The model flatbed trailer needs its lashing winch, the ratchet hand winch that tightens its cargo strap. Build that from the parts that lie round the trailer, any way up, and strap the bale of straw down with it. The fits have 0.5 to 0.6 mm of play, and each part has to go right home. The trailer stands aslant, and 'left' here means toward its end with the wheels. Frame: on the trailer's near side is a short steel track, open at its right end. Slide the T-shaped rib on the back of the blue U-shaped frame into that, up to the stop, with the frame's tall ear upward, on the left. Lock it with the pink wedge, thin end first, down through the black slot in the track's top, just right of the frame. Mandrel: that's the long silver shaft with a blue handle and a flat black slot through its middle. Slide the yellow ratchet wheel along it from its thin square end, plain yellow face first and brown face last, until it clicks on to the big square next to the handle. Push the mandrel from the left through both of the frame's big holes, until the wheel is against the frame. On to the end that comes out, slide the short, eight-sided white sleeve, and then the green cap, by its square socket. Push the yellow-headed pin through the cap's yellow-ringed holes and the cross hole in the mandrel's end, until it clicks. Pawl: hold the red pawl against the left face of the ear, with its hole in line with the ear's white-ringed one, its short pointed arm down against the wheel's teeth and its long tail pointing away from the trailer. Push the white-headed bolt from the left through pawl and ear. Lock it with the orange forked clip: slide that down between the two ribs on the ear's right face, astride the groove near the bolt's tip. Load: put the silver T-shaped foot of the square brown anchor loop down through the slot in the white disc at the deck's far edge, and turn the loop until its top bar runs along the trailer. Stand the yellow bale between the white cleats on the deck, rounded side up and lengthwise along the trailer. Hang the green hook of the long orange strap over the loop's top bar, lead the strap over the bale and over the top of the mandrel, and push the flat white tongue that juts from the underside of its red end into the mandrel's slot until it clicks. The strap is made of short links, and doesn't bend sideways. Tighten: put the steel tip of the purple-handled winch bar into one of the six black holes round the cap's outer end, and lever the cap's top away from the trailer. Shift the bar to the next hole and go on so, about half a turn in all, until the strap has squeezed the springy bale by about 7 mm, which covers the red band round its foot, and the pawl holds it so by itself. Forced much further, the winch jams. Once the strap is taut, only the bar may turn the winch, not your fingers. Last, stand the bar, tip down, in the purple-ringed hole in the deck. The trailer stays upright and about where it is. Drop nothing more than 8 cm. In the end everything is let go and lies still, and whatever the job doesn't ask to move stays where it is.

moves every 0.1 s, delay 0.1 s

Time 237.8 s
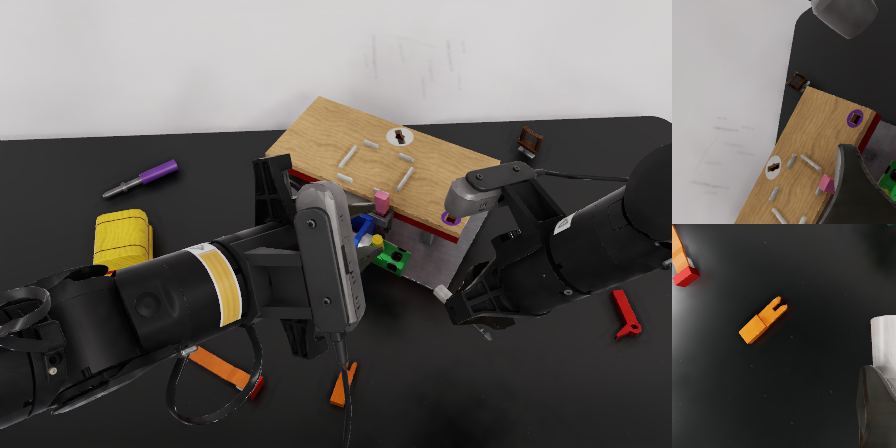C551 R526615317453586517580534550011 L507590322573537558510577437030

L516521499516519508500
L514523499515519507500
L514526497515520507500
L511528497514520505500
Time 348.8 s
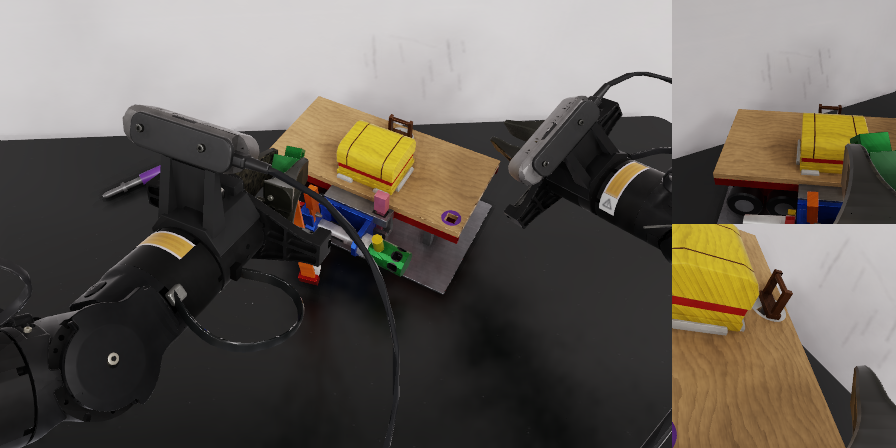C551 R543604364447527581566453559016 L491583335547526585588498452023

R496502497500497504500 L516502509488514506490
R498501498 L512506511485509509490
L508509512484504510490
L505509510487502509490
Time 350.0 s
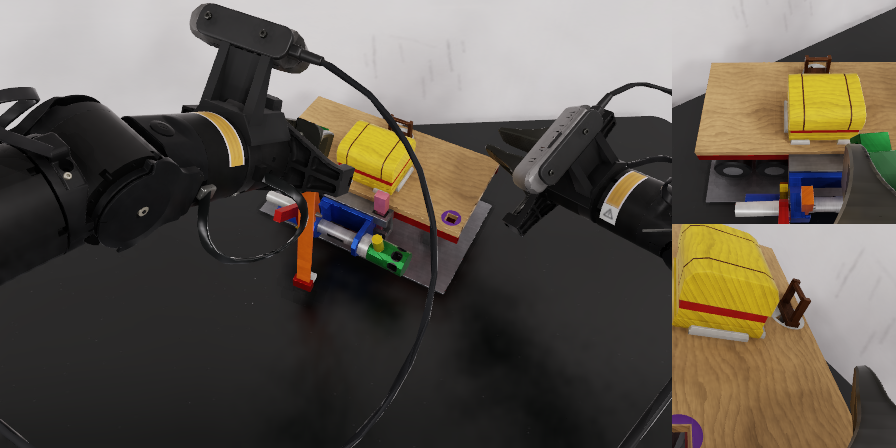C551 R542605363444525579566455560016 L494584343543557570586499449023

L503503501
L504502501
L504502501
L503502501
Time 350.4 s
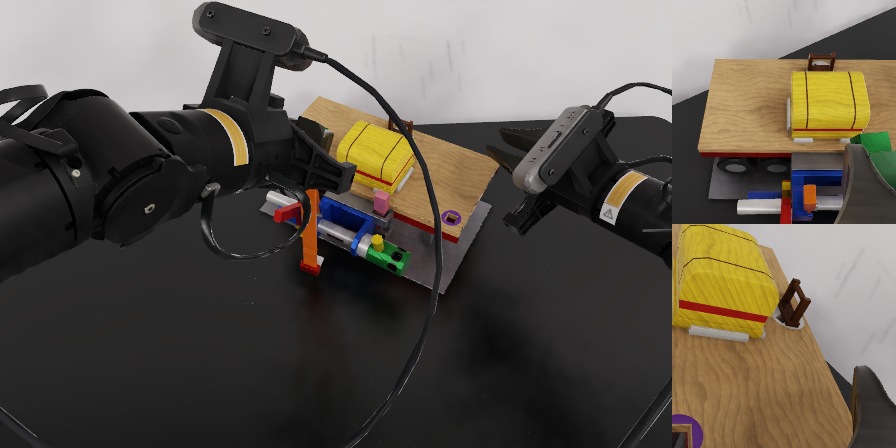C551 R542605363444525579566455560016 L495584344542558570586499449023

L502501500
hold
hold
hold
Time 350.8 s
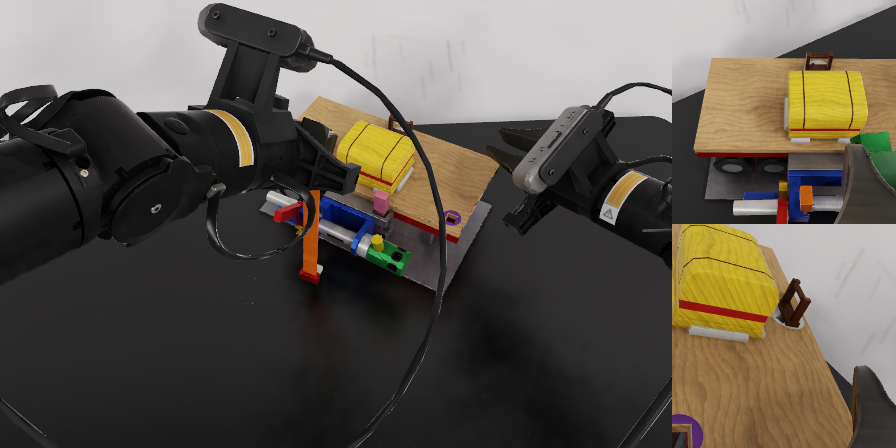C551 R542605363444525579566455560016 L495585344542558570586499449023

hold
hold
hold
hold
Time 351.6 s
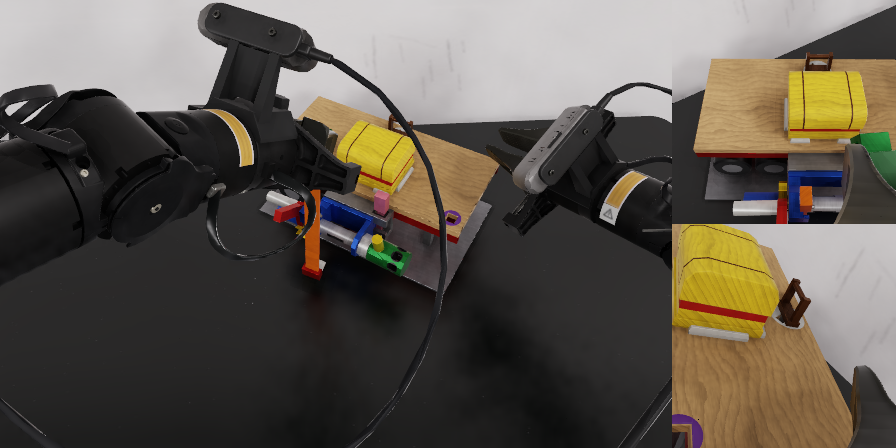C551 R542605363444525579566455560016 L495585344542558570586499449023

hold
hold
hold
hold
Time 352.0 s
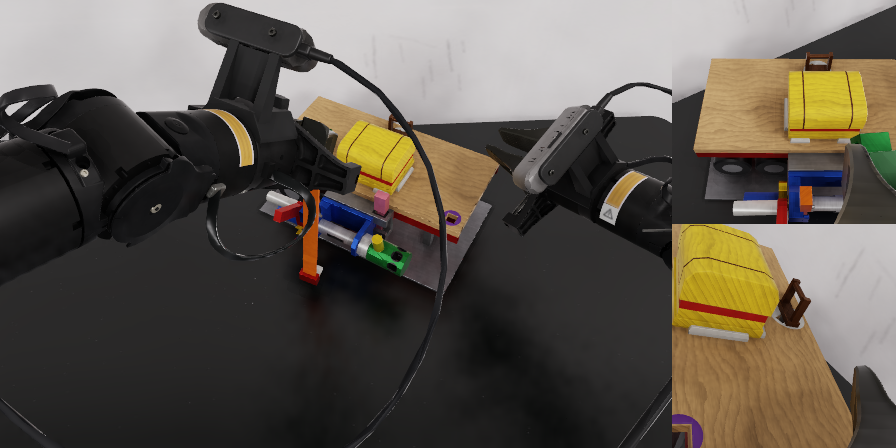C551 R542605363444525579566455560016 L495585344542558570586499449023

hold
hold
hold
hold
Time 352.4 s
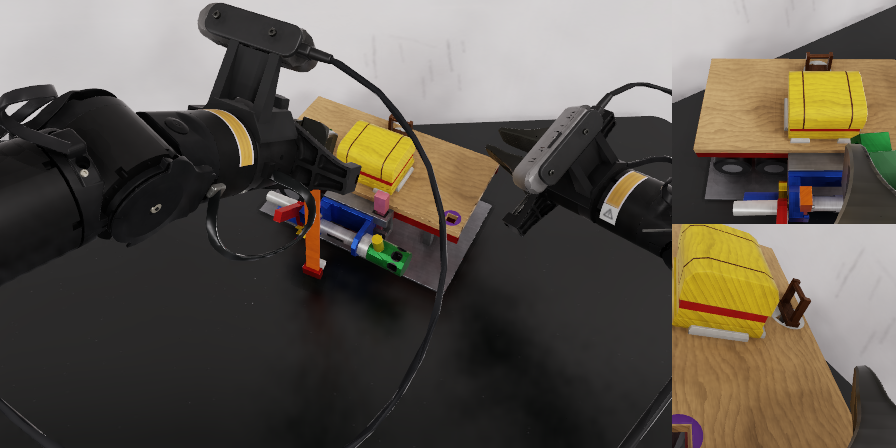C551 R542605363444525579566455560016 L495585344542558570586499449023

hold
hold
hold
hold
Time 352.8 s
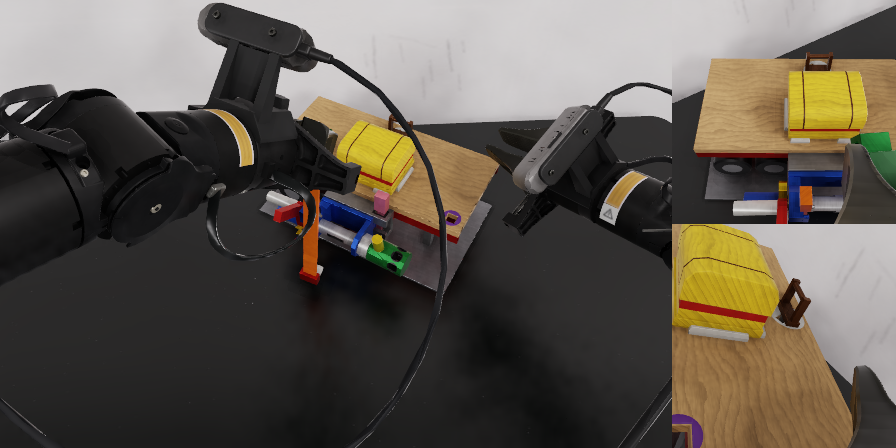C551 R542605363444525579566455560016 L495585344542558570586499449023

hold
hold
hold
hold
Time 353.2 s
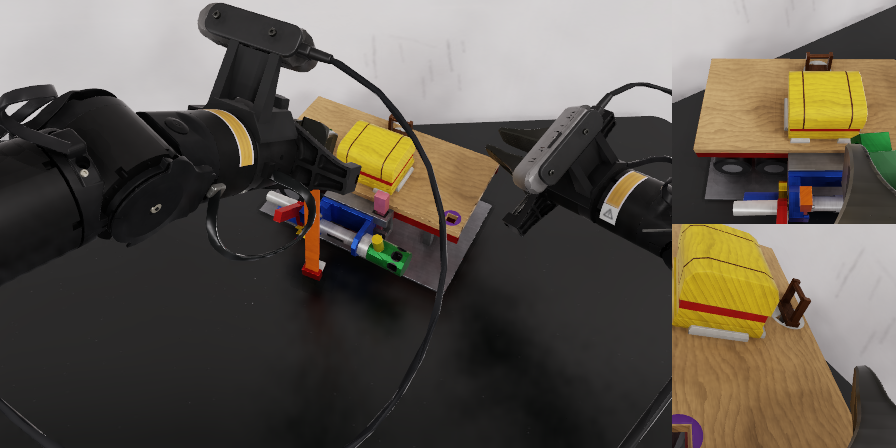C551 R542605363444525579566455560016 L495585344542558570586499449023

hold
hold
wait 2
L500501501499501500490
L499501502
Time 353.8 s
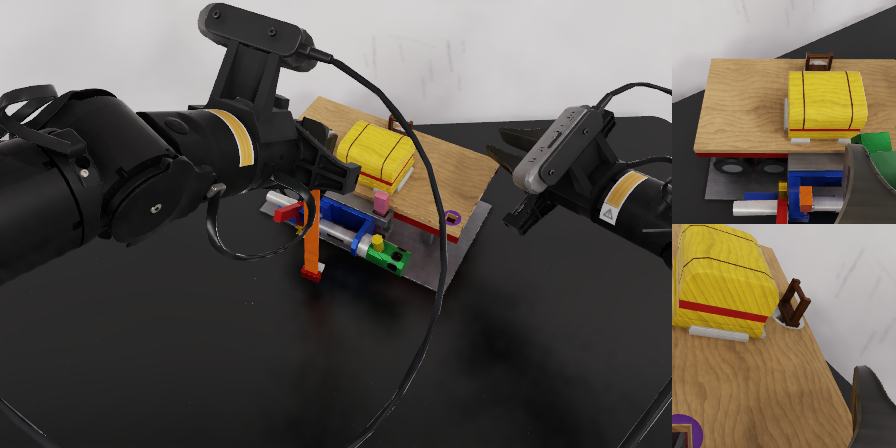C551 R542605363444525579566455560016 L495585344542558570586499449023

L500501504498503499490
L501502505497504498490
L502503509497505498490
L504503511497506497490
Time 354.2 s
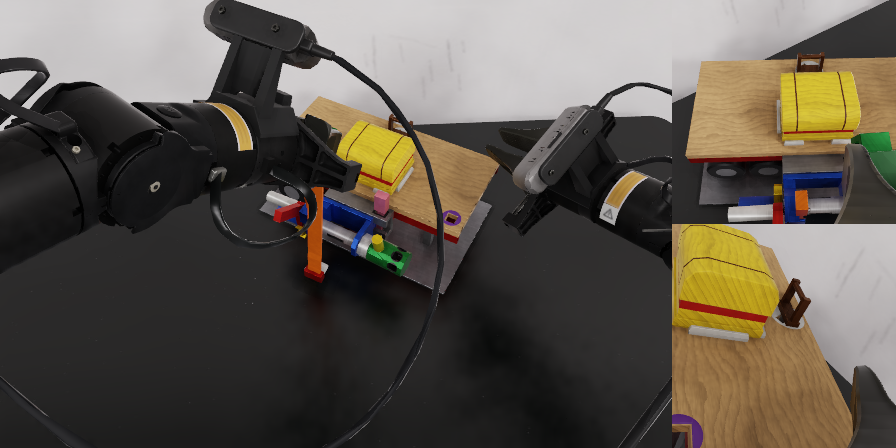C551 R542605363444525579566455560016 L497585344546559566583498444023

L508503517497505498490
L511503521497504498490
L515504527497502499490
L516505531497501500490
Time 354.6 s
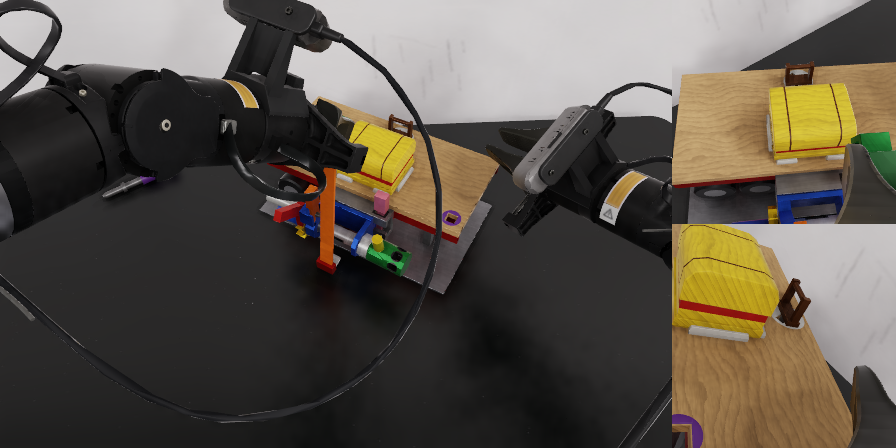C551 R542605363444525579566455560016 L501586351551560562579495439023

L517507534496500500490
L516508534496499500490
L514511532496499501490
L513513530495498501490
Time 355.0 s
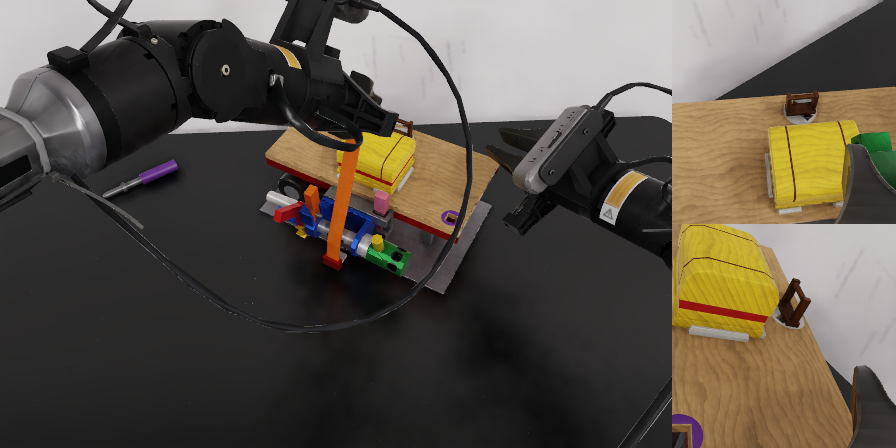C551 R542605363444525579566455560016 L508589362551563559579494439023

L511518528495499502490
L509521526495499502490
L507523524495499503490
L507524522494499503490
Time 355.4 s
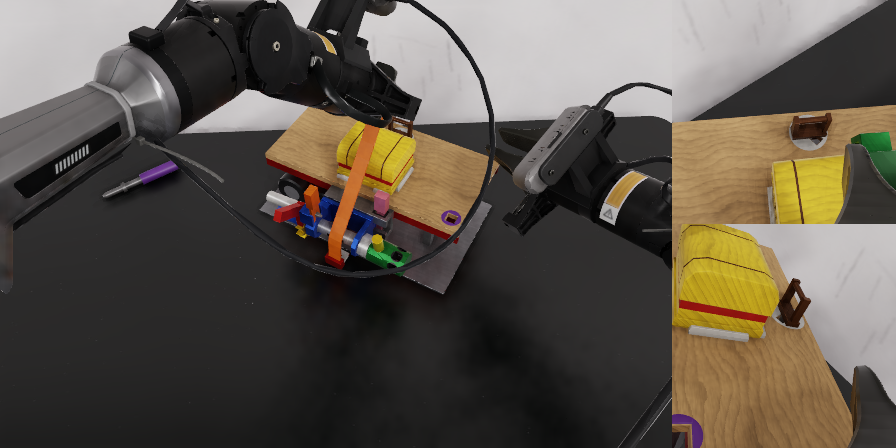C551 R542605363444525579566455560016 L513595370549567556579493439023

L507524522494498503490
L505522520495498502490
L503517515496498502490
L502513512497499501490
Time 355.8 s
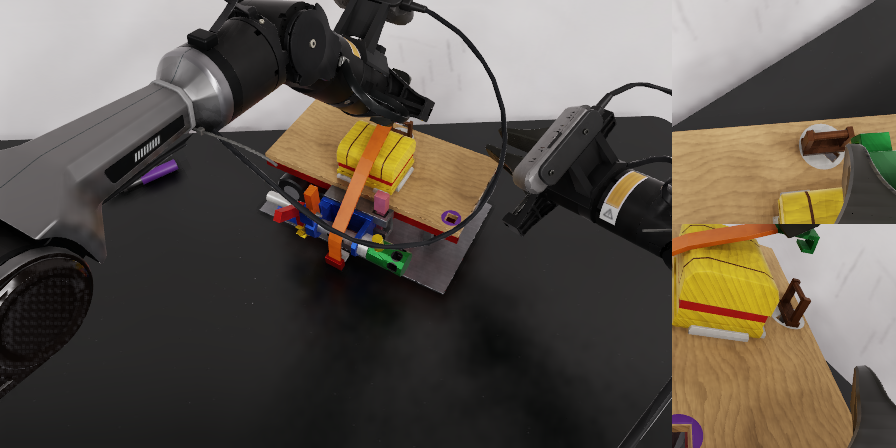C551 R542605363444525579566455560016 L516603376546572552580493440023

L501510512
L501508511498499500490
L500506510
L499505509
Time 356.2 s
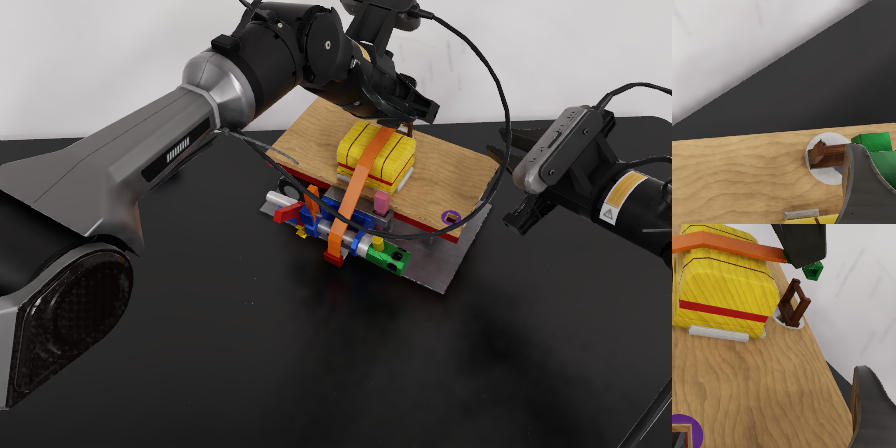C551 R542605363444525579566455560016 L518606379546573550580492440023

L499505509
L499505509
L498504507
L498503506
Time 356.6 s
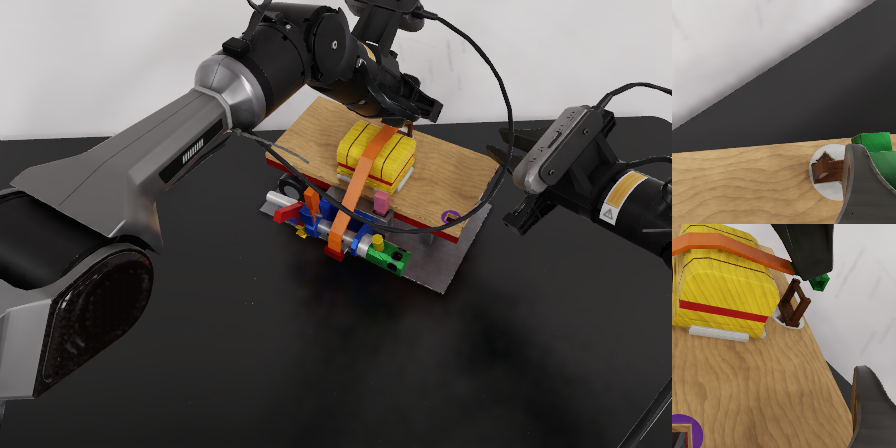C551 R542605363444525579566455560016 L519608381546573550580492440023

L498502506
L497502505
L496501503
L496501503
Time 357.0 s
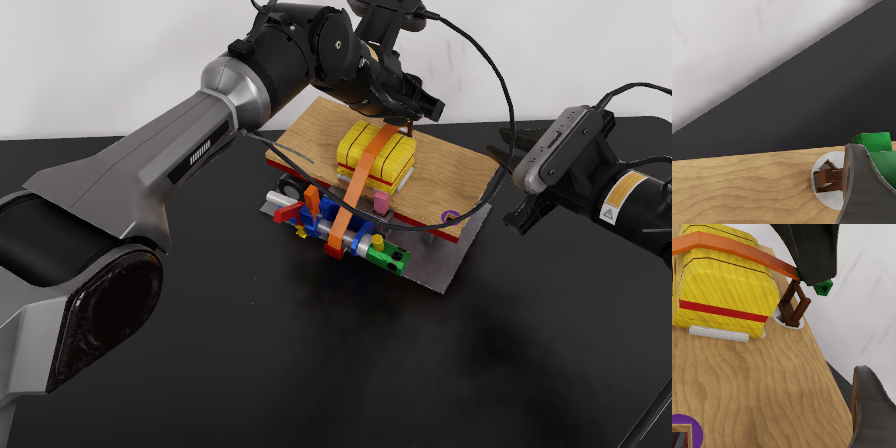C551 R542605363444525579566455560016 L519608382546573550580492440023

L496501503
L496501502
L496500502
L497500502
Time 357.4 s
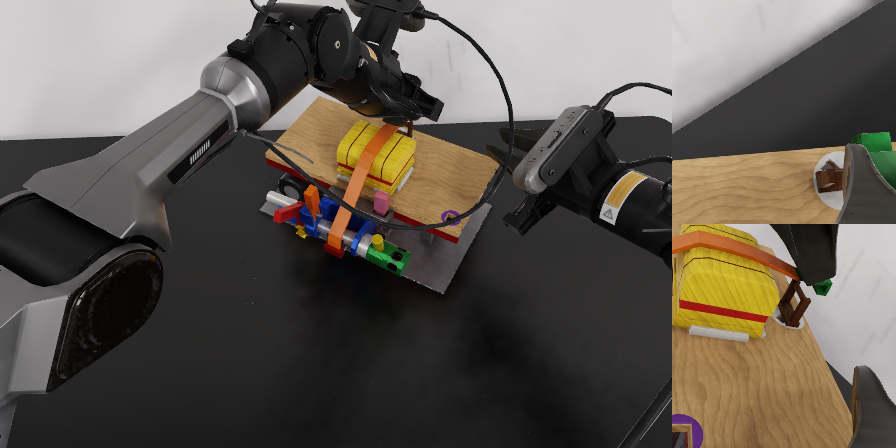C551 R542605363444525579566455560016 L519609382545573550580491441023

L498500501
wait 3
L501503499500500501490
L502506499
L502509499
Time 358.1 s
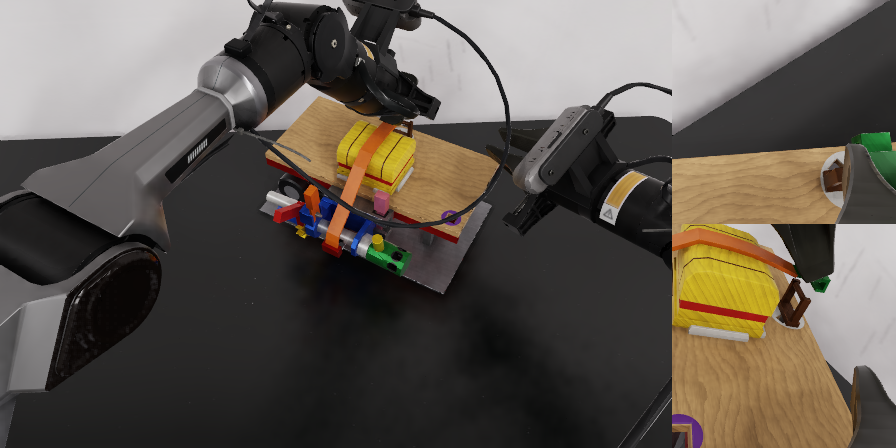C551 R542605363444525579566455560016 L518609382545574551580492441023

L501511499499500501490
L501510499
L500507497
L498505495
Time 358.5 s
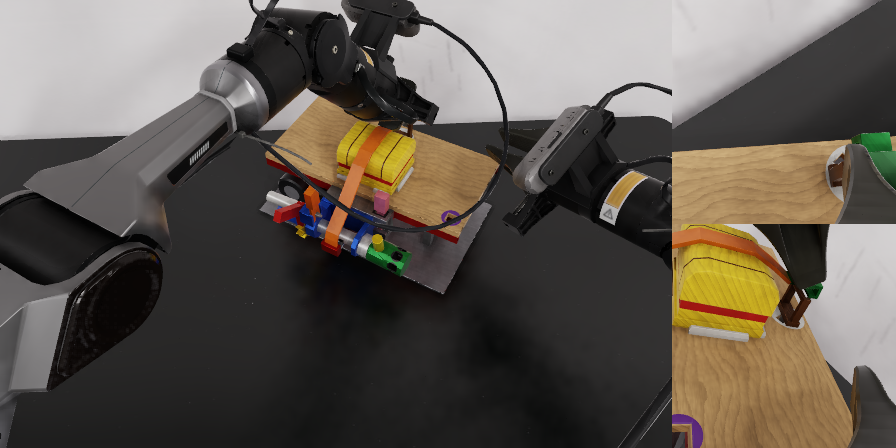C551 R542605363444525579566455560016 L518611382544575550581492442023

L498503494
L498500494
L499499495
L500499496
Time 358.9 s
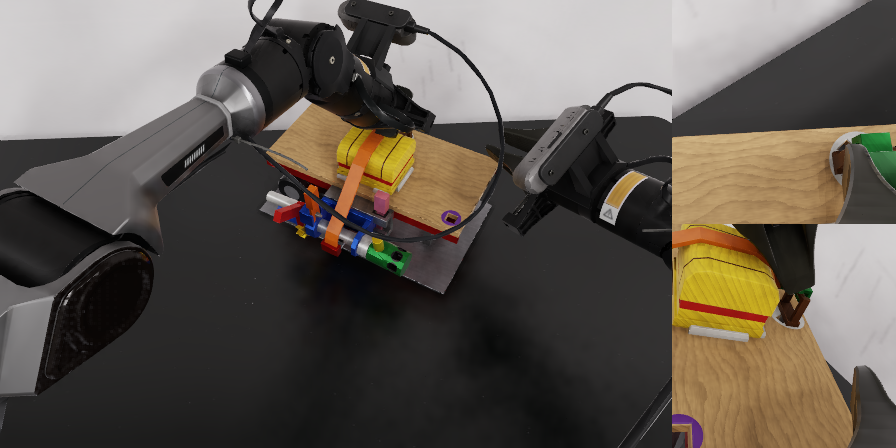C551 R542605363444525579566455560016 L516612381544574551581492442023

L501499497
L501499497
L501500497
L501500497
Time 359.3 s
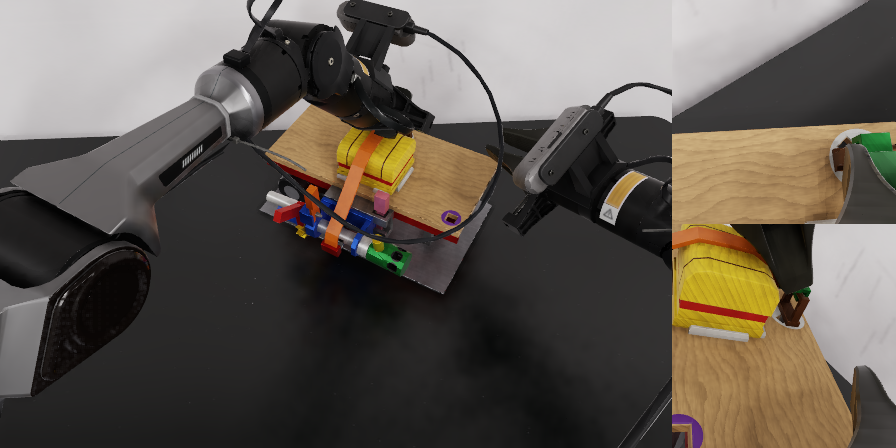C551 R542605363444525579566455560016 L516612381544574551581492442023

L501499498
L501499499
L501500499
L501499499
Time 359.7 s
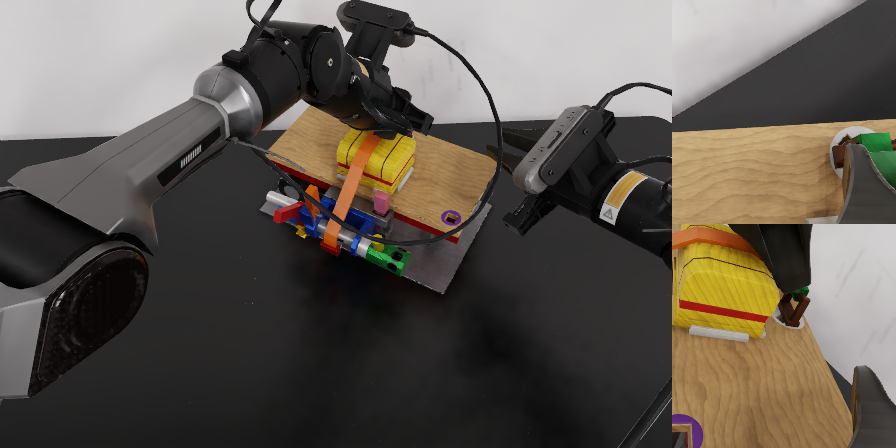C551 R542605363444525579566455560016 L516612381543575551581492442023

hold
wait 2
L501500499500501500514
L501499499500500500510
L501499499500500500508
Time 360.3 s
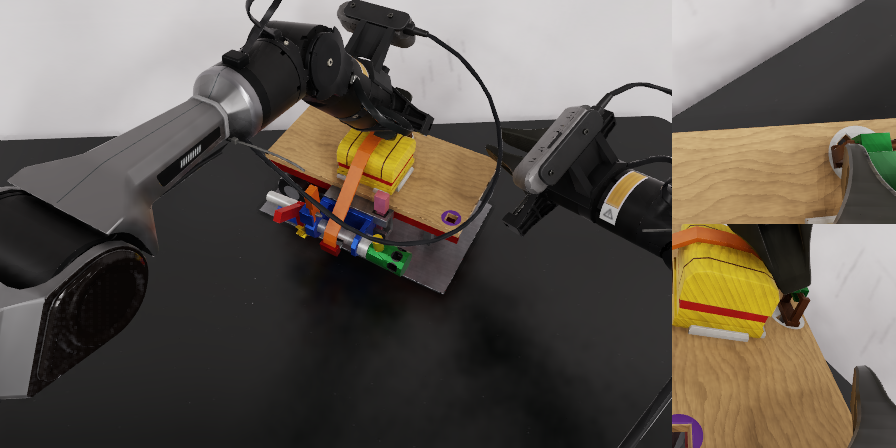C551 R542605363444525579566455560016 L516612380544574550581492441033

hold
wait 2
R495500497 L498497499
R491499495499500499500 L495495498
R480500486498501498500 L491489494
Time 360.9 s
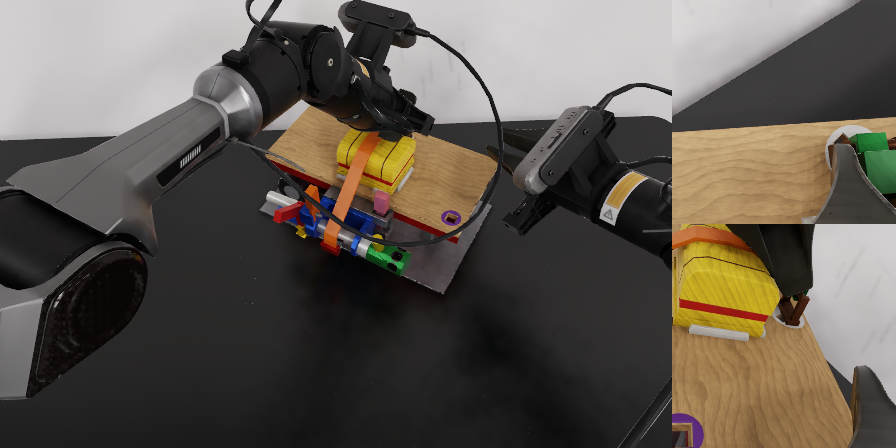C551 R542605362445526579566456560016 L516612380544575550580492441033

R472499479497502496500 L487484490
R469500471495502496500 L485479486501499500500
R471502468494502496500 L483477484502499499500
R476503470494502496500 L485478485503498499500
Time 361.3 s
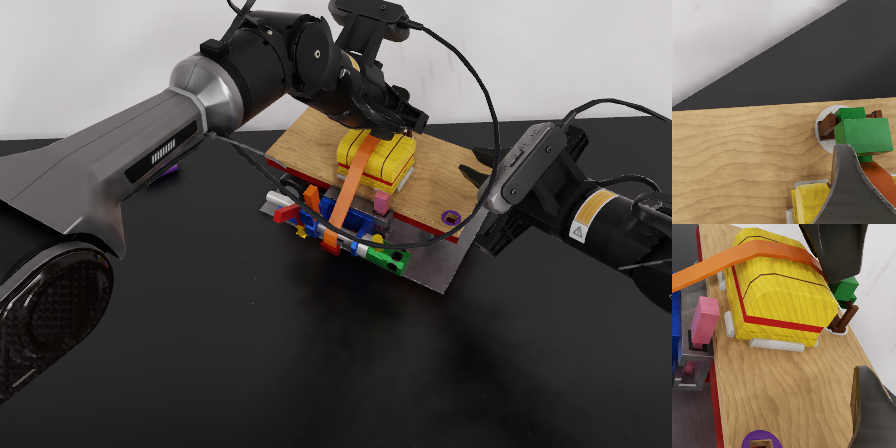C551 R532607354446532578565456563016 L513606374544575550580492441033

R479505468493501496500 L483479482505498498500
R480506466492501497500 L482480478506497497500
R482506467493500497500 L482482478507497497500
R484506467493499497500 L481485475508497496500
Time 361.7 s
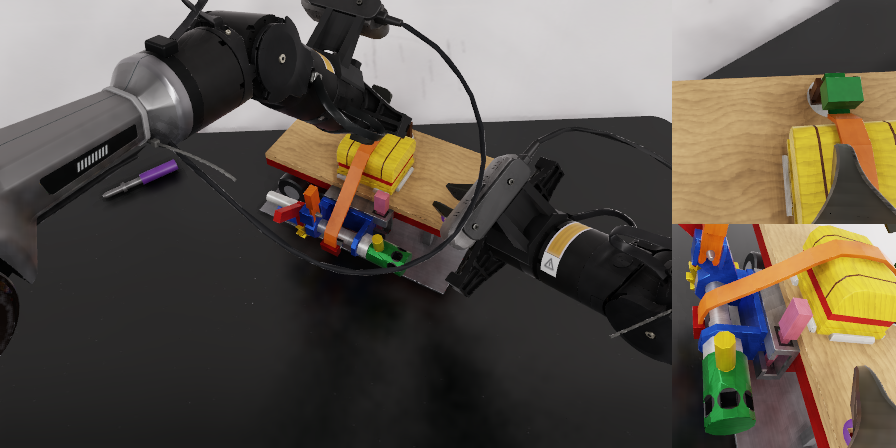C551 R525609343449541575564459566016 L507600366544572554582493443033

R486506468493499497500 L480488472509497496500
R490505474494499498500 L483491476508498497500
R493504479495499499500 L483496475508498497500
R494502483496499499500 L481499473509498497500
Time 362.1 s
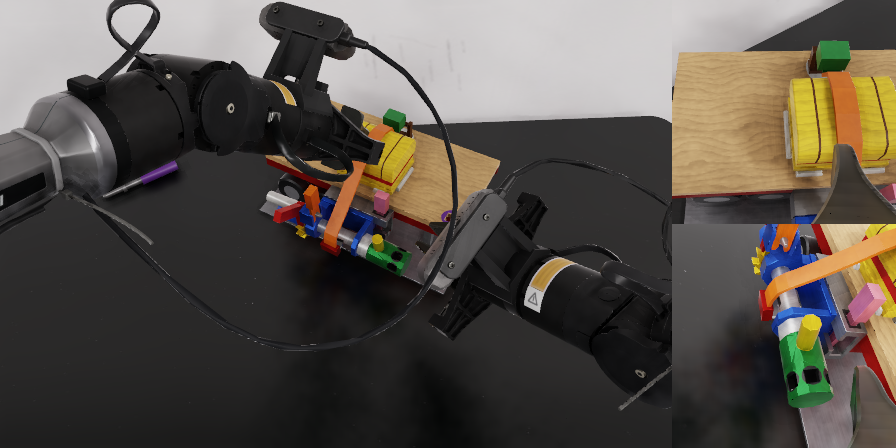C551 R521612334449548571561462569016 L501597357545566560583494444033

R496500488 L486501480507498497500
R497498493 L486505480507498497500
R498497496 L484508477508498497500
R498497498 L486508479507498497500
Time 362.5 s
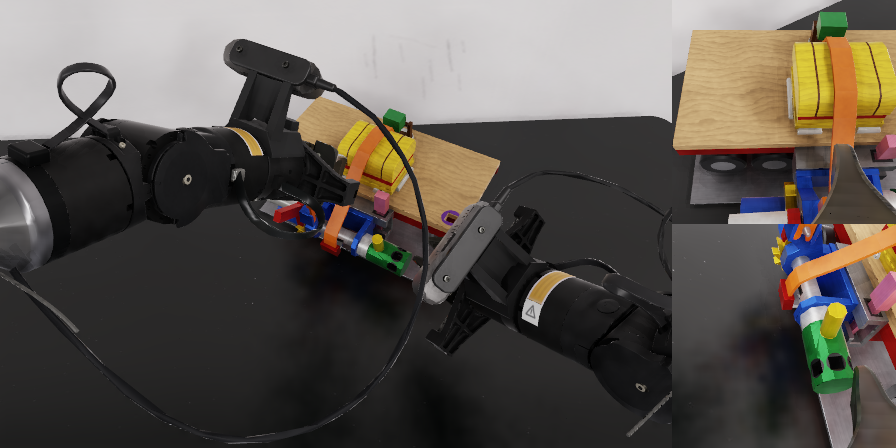C551 R521613332449550570562464570016 L495599348545561565584496446033

R498497498 L486513480507498497500
R498497498 L486517480508498497500
R499497498 L486518480508499497500
R499498499 L488523481508499497500
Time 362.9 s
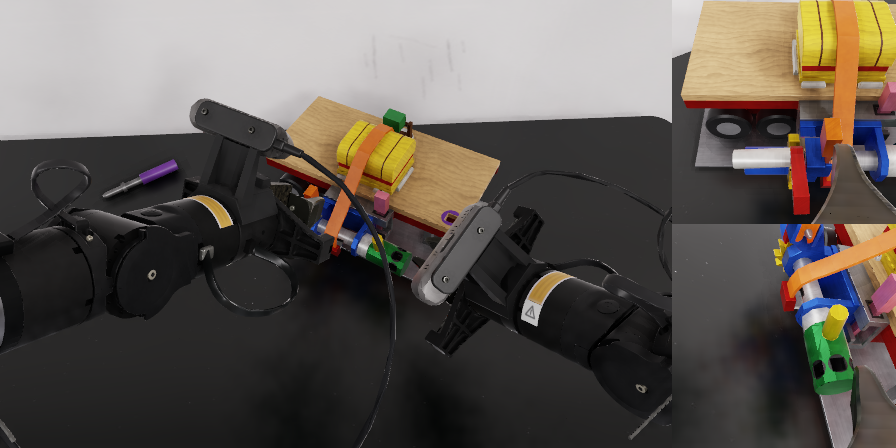C551 R520612332449549570561463570016 L489605339545555570585497448033

L490527482509500497500
L492524486508500498500
L495529490507500498500
L498535493506501499500
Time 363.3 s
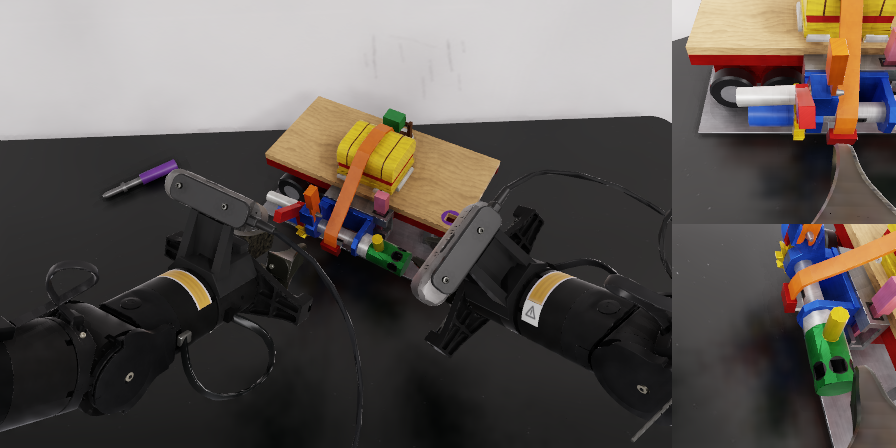C551 R520612332449549570561463570016 L486613334546548574585498448033

L500530496504501499500
L505527502504501499500
L509524507503501499500
L509522507
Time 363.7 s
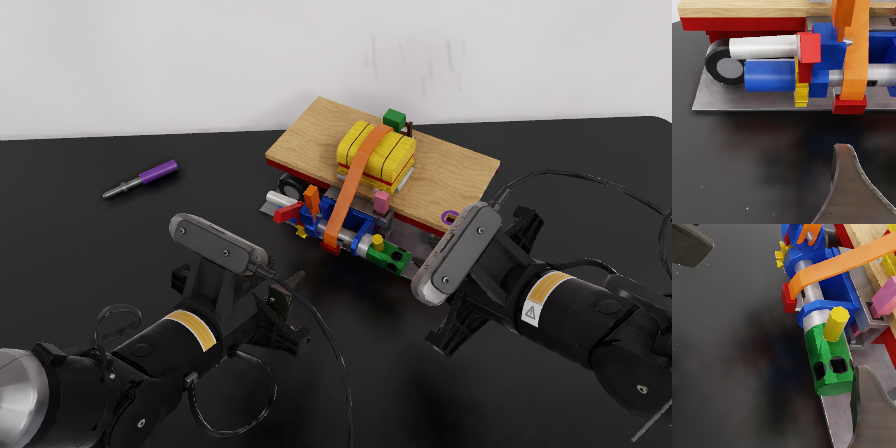C551 R520612332449549570561463570016 L486623333547545576585500448033

L509516510
L510509513
L511505515
L510504513
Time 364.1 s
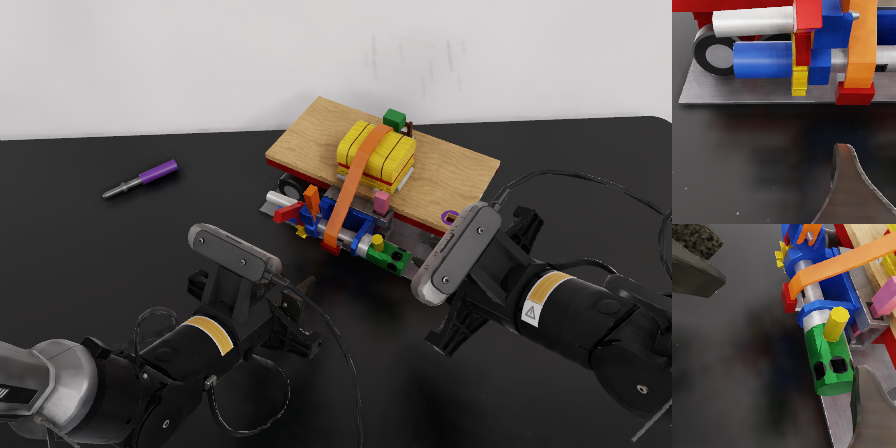C551 R520612332449549570561463570016 L488627336547545576585500448033

L508505511502501500500
L506505508
L506503508
L506501509
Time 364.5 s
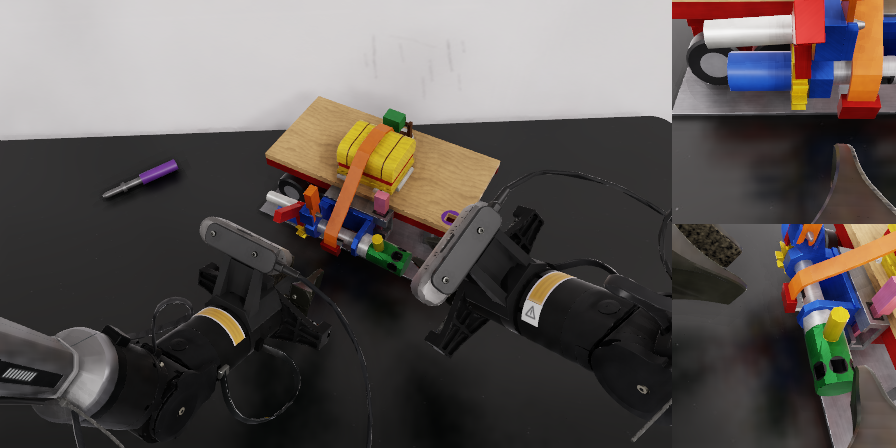C551 R520612332449549570561463570016 L490628338547544577585500448033

L507501511
L505503508
L503505505
L501506503
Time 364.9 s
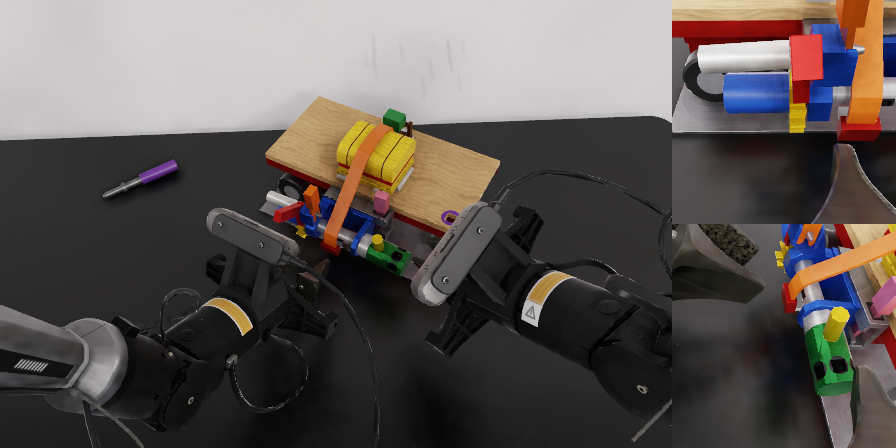C551 R520612332449549570561463570016 L491626340547543577585500448033

L501506503
L501505503
L500504502
L500502501
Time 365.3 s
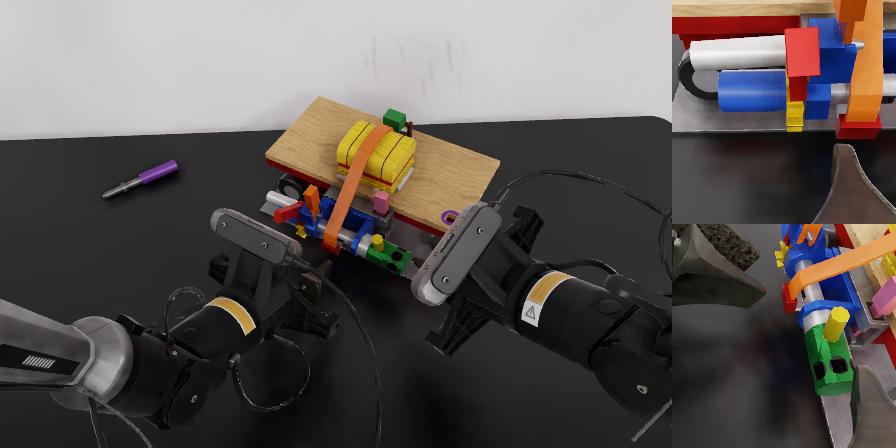C551 R520612332449549570561463570016 L492628341548543576585500447033

hold
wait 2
L500501502
L501503503
L503506507499500501500
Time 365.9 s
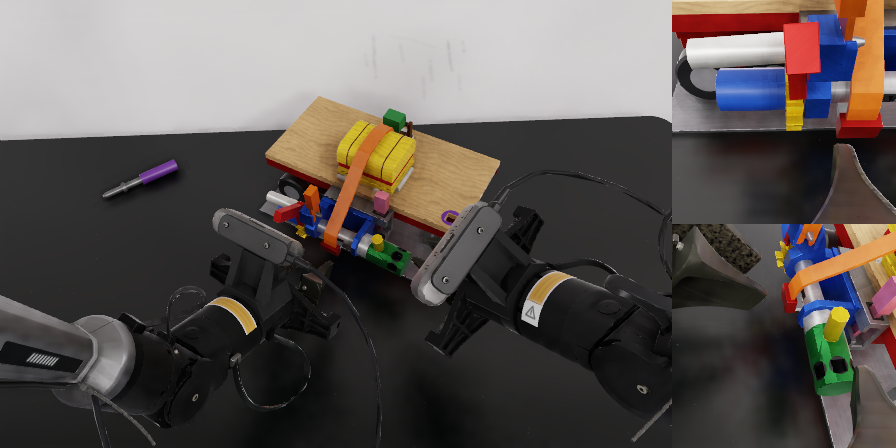C551 R520612332449549570561463570016 L492628341548544576585500447033

L504507510
L505508512
L505508511499499501500
L504506508
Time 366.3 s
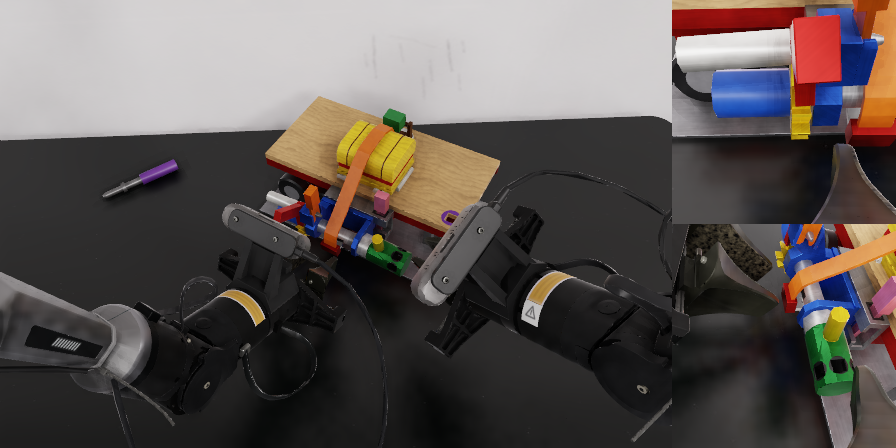C551 R520612332449549570561463570016 L494631345547545576585501447033

L503505507
L503504507
L503504507
L502503506
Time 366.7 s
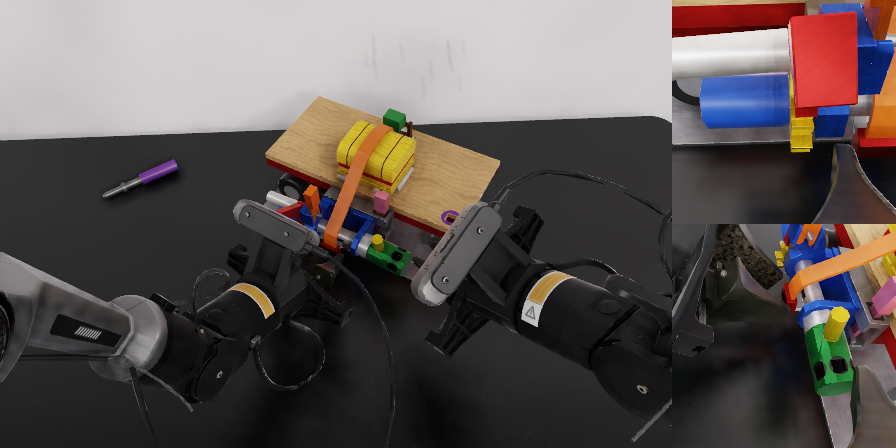C551 R520612332449549570561463570016 L495633347547546576585501447033

L502503505
L502502505
L501501504
L500501502
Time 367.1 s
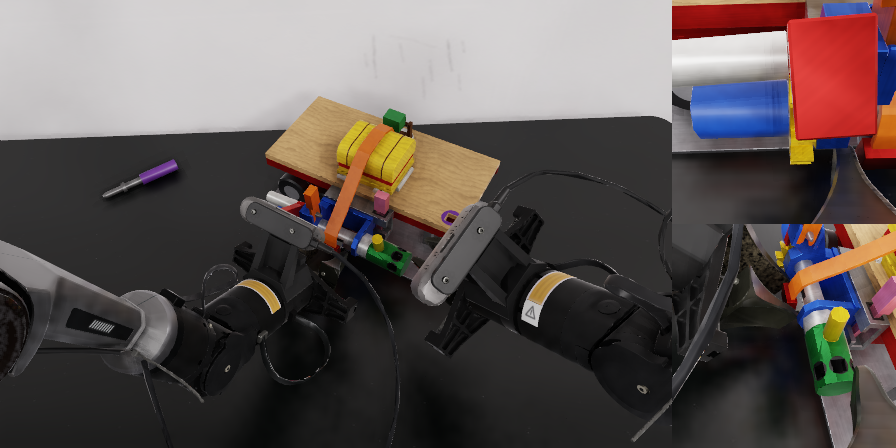C551 R520612332449549570561463570016 L496634348547546575585501447033

hold
hold
hold
hold
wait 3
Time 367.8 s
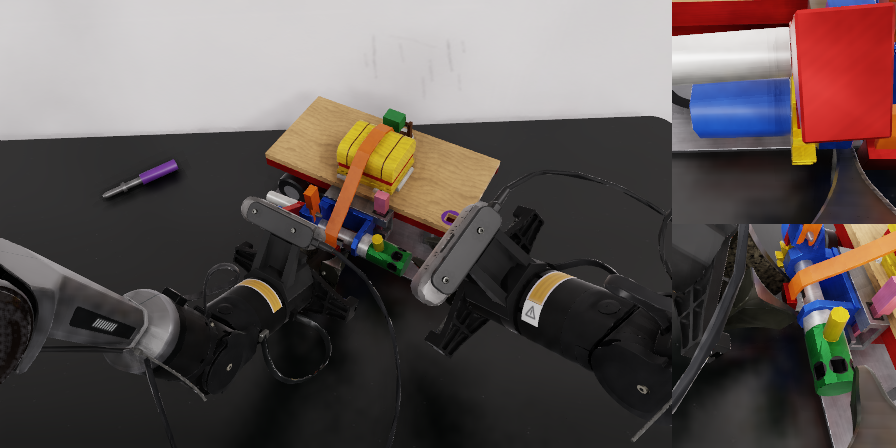C551 R520612332449549570561463570016 L496634348547546576585501447033

hold
hold
hold
L500499500500500500468
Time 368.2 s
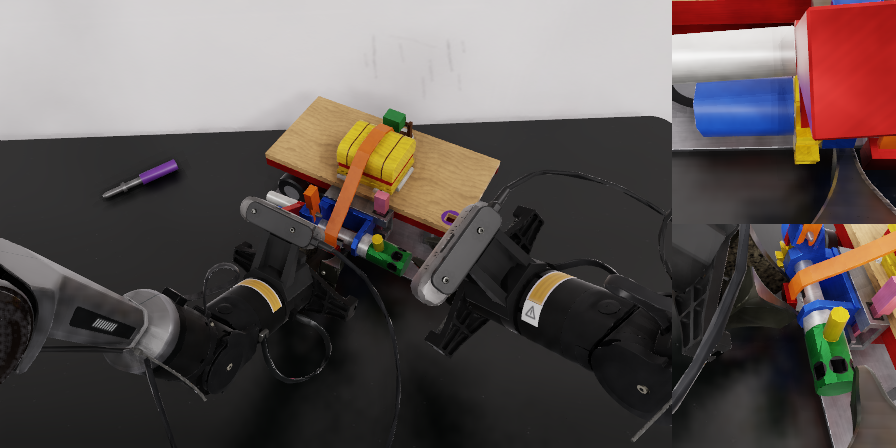C551 R520612332449549570561463570016 L496634349546546576585501447033

L500499500500500500468
L500499500500500500480
L500499500500500500480
L500499500500500500480
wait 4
L500499498500500499490
L500498495501500498490
L499496490501499497490
L497495488502499496490
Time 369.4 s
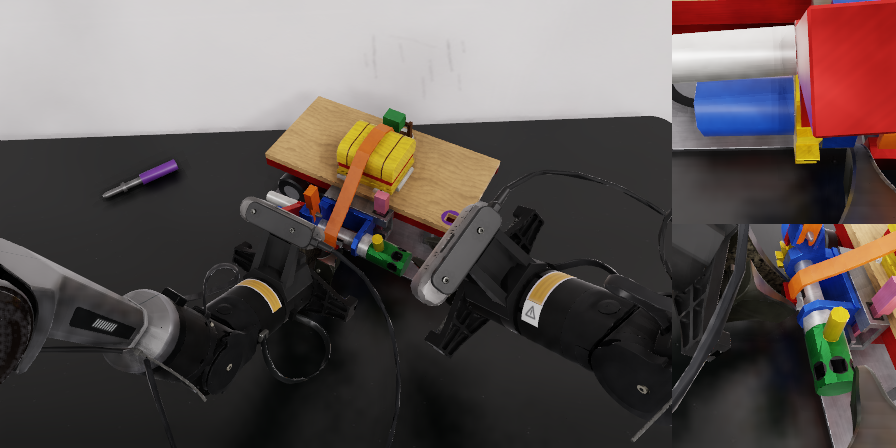C551 R520612332449549570561463570016 L495634348546545576585501448021

L498495488502499496490
L498493488501499497490
L498491488
L498491489
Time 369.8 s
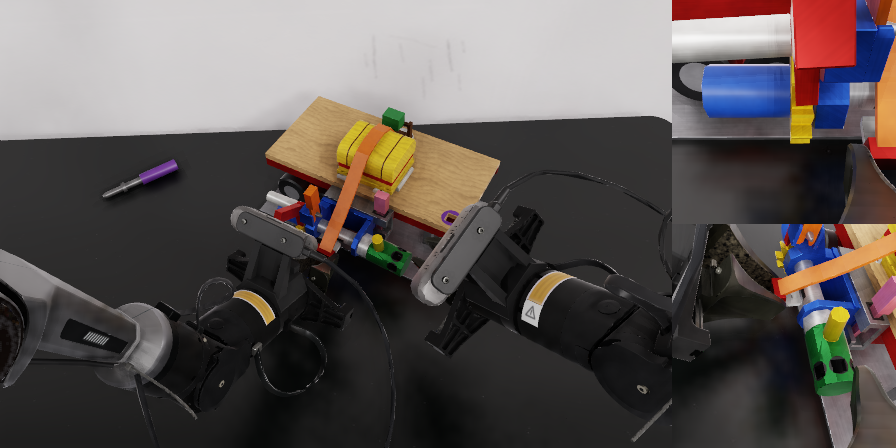C551 R520612332449549570561463570016 L494632345546543577586499449021

L498492491
L499496493
L500499495
L500501496
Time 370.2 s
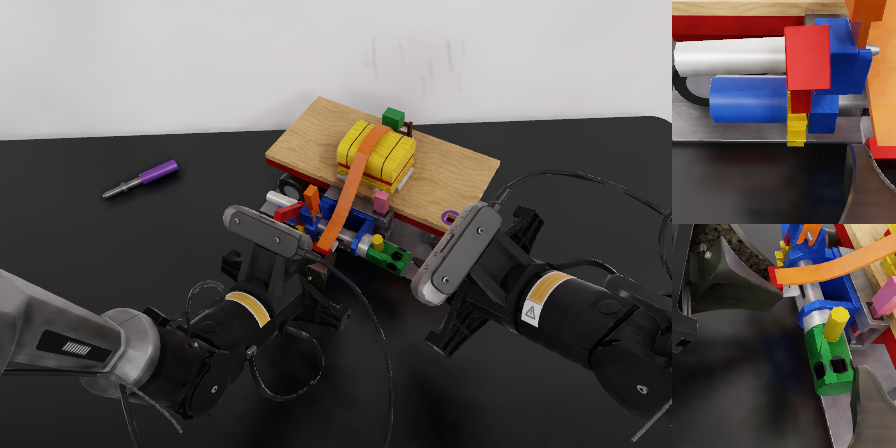C551 R520612332449549570561463570016 L494629344546542578586499449021

L500501496
L500502496
L500501496
L500501496
L501501497
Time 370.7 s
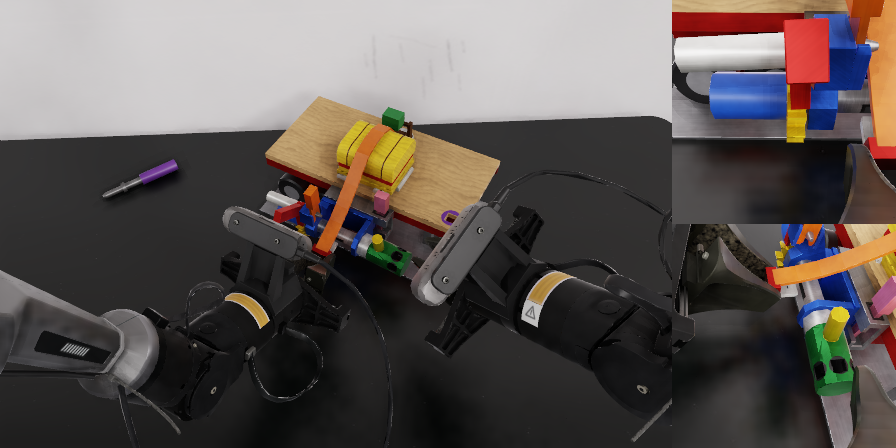C551 R520612332449549570561463570016 L494630343546543578586499449021

L501501498
hold
hold
hold
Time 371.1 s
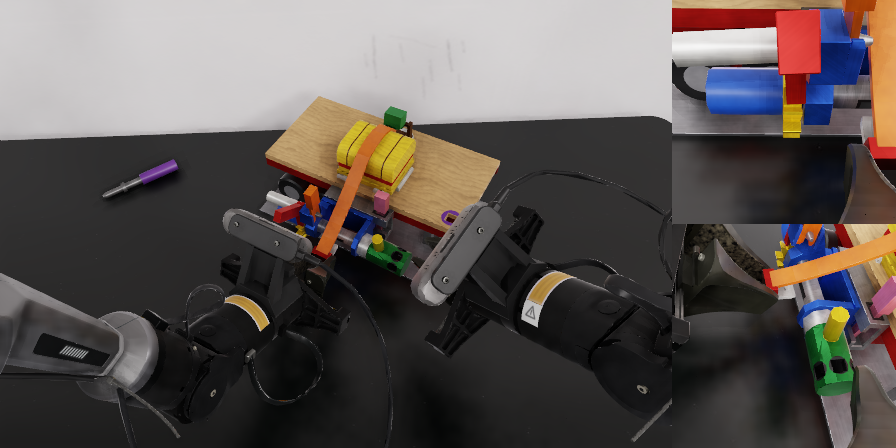C551 R520612332449549570561463570016 L494630343547543577586499449022

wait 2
L500499501502501499490
L501499502
L501499502
L500500502
L500502502
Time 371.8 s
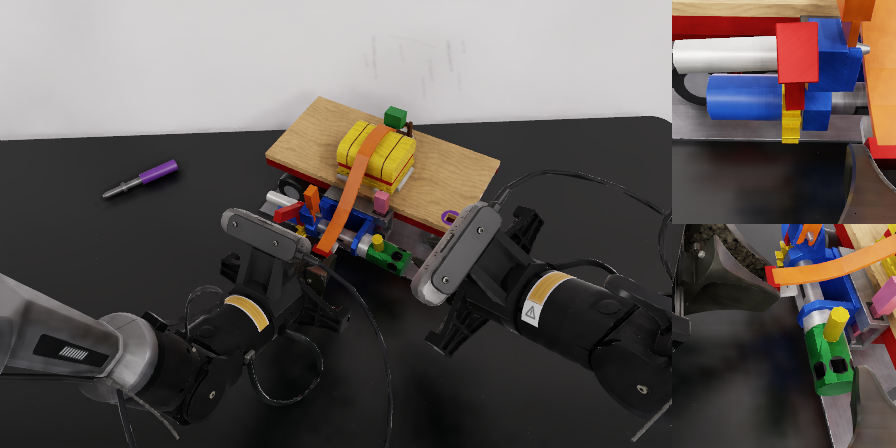C551 R520612332449549570561463570016 L494629343547541578586498449022

L500502502
L500501502
hold
hold
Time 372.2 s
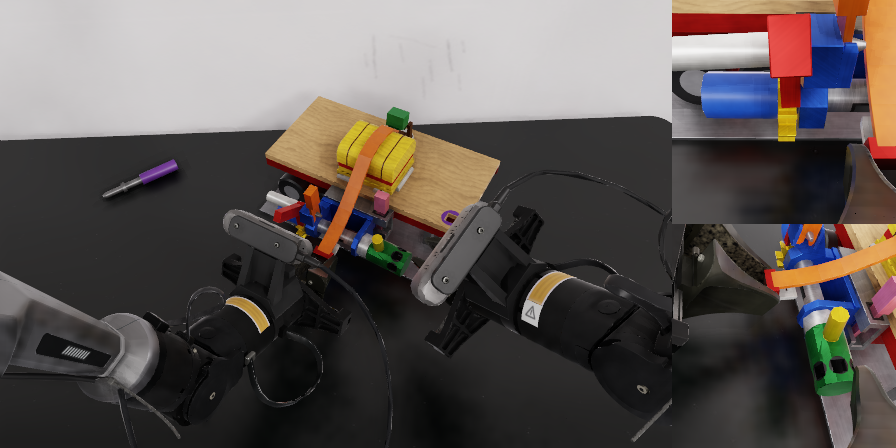C551 R520612332449549570561463570016 L494629343548541578585499448022

hold
hold
hold
hold
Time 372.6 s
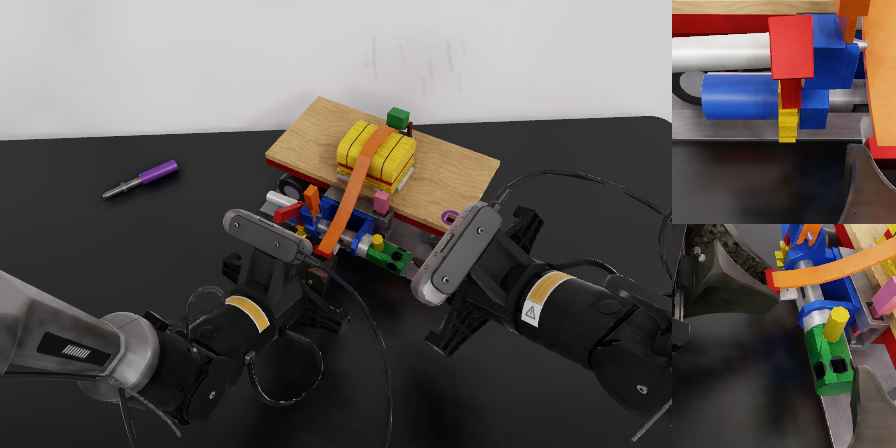C551 R520612332449549570561463570016 L495629343548541578585499448022

hold
hold
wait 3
L500500501
L501500502
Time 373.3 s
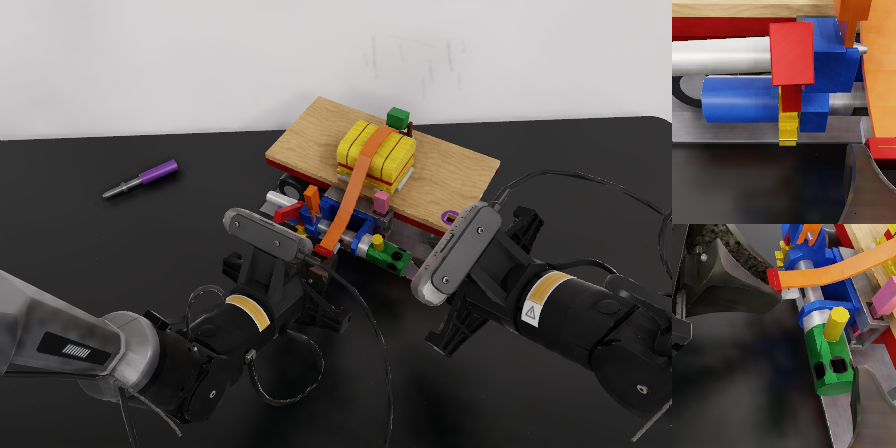C551 R520612332449549570561463570016 L495629343548541578585499448022

L501500503
L501500502
L501501501
L501502501
